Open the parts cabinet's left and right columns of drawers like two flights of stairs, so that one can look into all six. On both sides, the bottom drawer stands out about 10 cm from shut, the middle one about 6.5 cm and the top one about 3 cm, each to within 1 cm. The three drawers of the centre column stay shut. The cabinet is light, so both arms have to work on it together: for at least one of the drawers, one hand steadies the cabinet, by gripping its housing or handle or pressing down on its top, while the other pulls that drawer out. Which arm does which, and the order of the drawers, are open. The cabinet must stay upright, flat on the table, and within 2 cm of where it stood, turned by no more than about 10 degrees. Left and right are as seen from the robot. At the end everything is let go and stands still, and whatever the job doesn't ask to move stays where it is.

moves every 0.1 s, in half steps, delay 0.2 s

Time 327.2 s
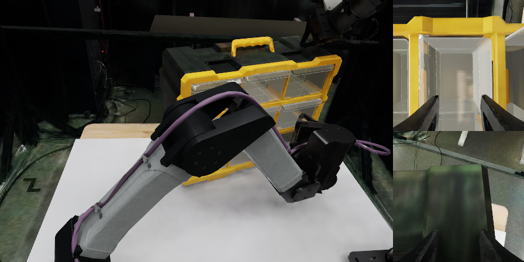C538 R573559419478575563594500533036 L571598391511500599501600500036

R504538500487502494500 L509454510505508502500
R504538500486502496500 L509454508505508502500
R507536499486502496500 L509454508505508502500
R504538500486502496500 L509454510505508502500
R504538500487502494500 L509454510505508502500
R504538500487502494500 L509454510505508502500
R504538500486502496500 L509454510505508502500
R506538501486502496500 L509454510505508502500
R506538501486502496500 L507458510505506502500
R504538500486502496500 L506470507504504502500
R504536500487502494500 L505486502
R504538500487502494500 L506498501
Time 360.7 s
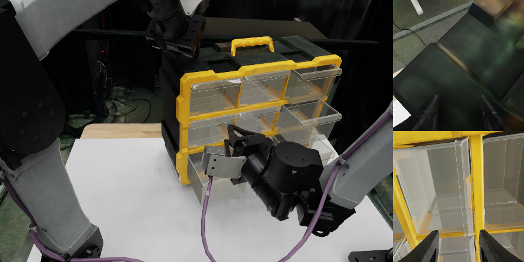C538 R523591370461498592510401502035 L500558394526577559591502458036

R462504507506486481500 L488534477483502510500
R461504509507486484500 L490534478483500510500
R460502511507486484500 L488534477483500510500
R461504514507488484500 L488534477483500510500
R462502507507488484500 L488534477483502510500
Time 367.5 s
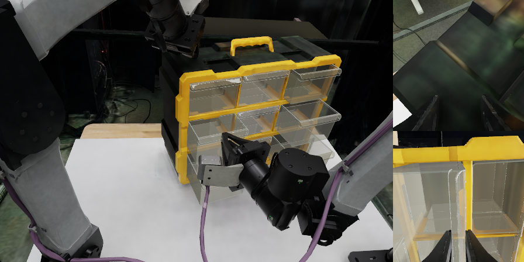C538 R520589364457496590504400498011 L499558394526577559591502458036

R511502496 L492532479483502508500
R511502496 L492534479483502508500
R511500496 L492534479483502508500
R511502496 L492534479483502508500
R511502496 L492534479483502508500
R510502498 L492532479483502508500
R510502498 L492534479483502508500
R510500498 L492534479483502508500
R511502496 L492532479483502508500
R510502498 L492532479483502508500
R510500498 L492532479483502508500
R510502498 L492534479483502508500
R511502496 L492534479483502508500
R511502496 L492534479483502508500
R510502498 L492534479483502508500
R510502498 L492534479483502508500
R510502498 L492534479483502508500
R510502498 L492534479483502508500
R510500498 L492534479483502508500
R510500498 L492534479483502508500
R508500501 L492534479483502508500
R507502503 L492534479483502508500
R507502503 L492534479483502508500
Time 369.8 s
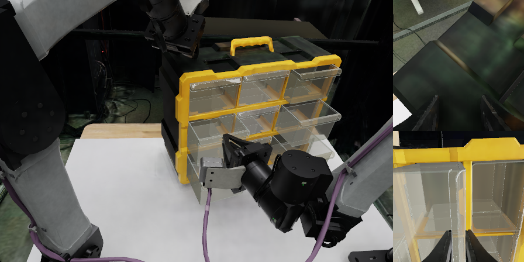C538 R520589362456496590504400498011 L499558394526577559591502458036

R507500503498502504525 L492534479483502508500
R507500503498502504525 L492534479483502508500
R505496502498502504515 L492534479483502508500
R504492502 L492534479483502508500
R507492488 L492534479483502508500
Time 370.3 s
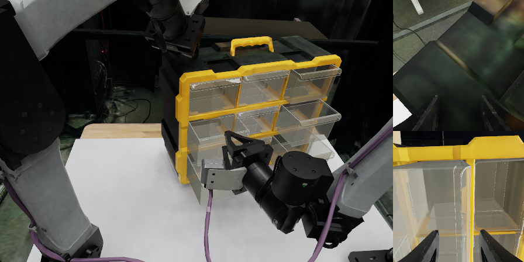C538 R521590362456497590504400498035 L499558394526577559591502458036

R512490477 L492534479483502508500
R516474468500504504500 L492534479483502508500
R519454467504506506500 L492532479483502508500
R514420489508510506500 L492534479483502508500
R510398507512514503500 L492534479483502508500
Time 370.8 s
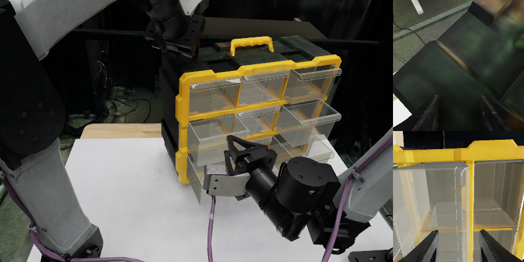C538 R522589358455497589504400498035 L499558394526577559591502458036

R491392546516516503500 L492534479483502508500
R472394573517516501500 L492534479483502508500
R470432578514512498500 L492534479483502508500
R468464558511504494500 L492532479483502508500
R467492536509496489500 L492534479483502508500
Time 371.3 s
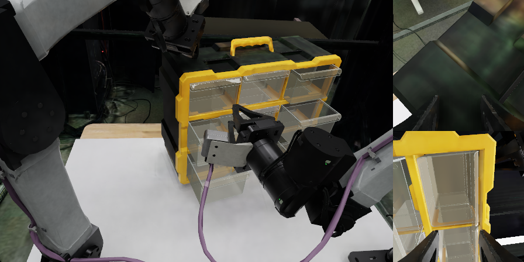C538 R522571364465488593510401491035 L499558394526577559591502458036

R468498528507496490500 L492534479483502508500
R472490525505496493500 L492534479483502508500
R477488518 L492534479483502508500
R479492517 L492534479483502508500
R479496517 L492534479483502508500
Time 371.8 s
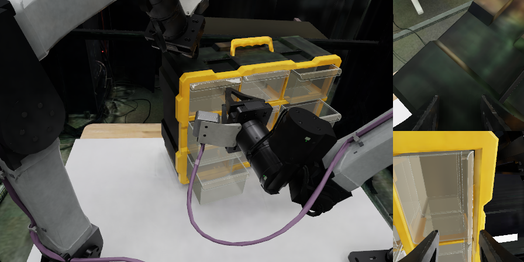C538 R519569371466486593508401488035 L499558394526577559591502458036

R480498522 L492534479483502508500
R479496523 L492534479483502508500
R479496519 L492534479483502508500
R482494512 L492534479483502508500
R483494508 L492534479483502508500
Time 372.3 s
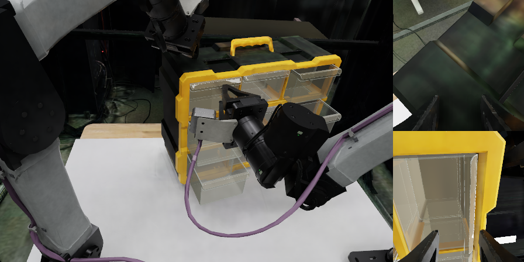C538 R518569374466486593506401487035 L499558394526577559591502458036

R486494507 L492534479483502508500
R486494507 L492534479483502508500
R488494508 L492532479483502508500
R488494508 L492534479483502508500
R488494508 L492534479483502508500
R488494508 L492534479483502508500
R488494508 L492534479483502508500
R491496505 L492534479483502508500
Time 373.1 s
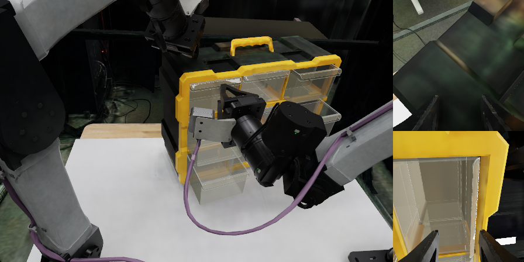C538 R517569374465486593506401487035 L499558394526577559591502458036

R495498502 L492534479483502508500
L492534479483502508500
L492534479483502508500
L492534479483502508500
R496496509501502503495 L492534479483502508500
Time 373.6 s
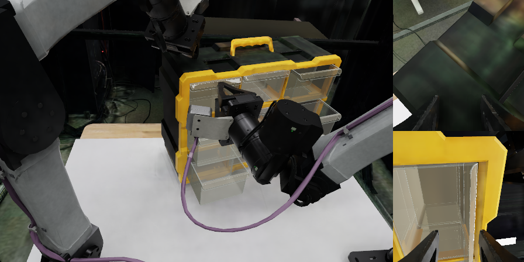C538 R516568375464485592506401487035 L499558394526577559591502458036

R492494518501504503495 L492534479483502508500
R491490520501506503492 L492534479483502508500
R495490517500504504492 L492534479483502508500
R499490508501502503492 L492532479483502508500
R500494504501502503492 L492534479483502508500
R502494501501502503492 L492534479483502508500
